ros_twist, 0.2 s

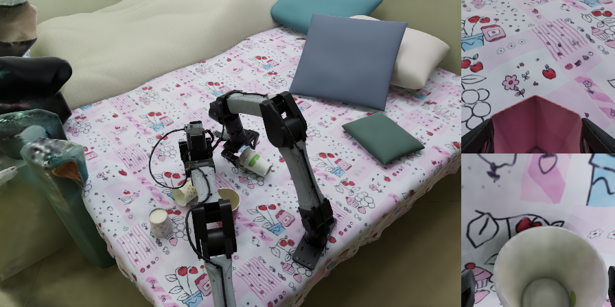R 346 -388 30, -24 -13 -96, -10 -98 16, 97. L 503 -302 83, 63 -66 -41, -72 -69 1, 62. Camera -64 360 901, 37 -60 -71, -85 -53 0

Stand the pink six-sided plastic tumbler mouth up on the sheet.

right_twist: {linear: {x: -0.006, y: -0.004, z: -0.028}, angular: {x: 0.00, y: -0.01, z: 0.00}}
right_gripper: {position: 0.098}
left_twist: {linear: {x: 0.003, y: -0.003, z: 0.009}, angular: {x: -0.01, y: -0.03, z: 0.00}}
left_gripper: {position: 0.060}
